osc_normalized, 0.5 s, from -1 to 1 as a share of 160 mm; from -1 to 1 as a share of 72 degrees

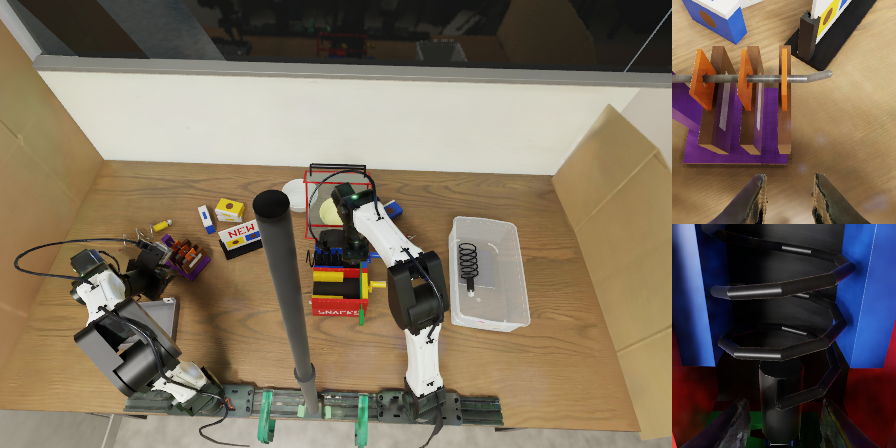R 364 -84 104, 1 0 -100, 100 2 1, 35. L 287 393 123, 63 -33 -71, -46 -89 0, 24. Camera -112 -36 1008, 54 0 -84, 3 -100 2

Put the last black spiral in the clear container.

[0.001, 0.002, -0.033, 0.000, 0.000, 0.000, 0.24, 0.000, 0.000, 0.000, 0.000, 0.000, 0.000, 0.48]
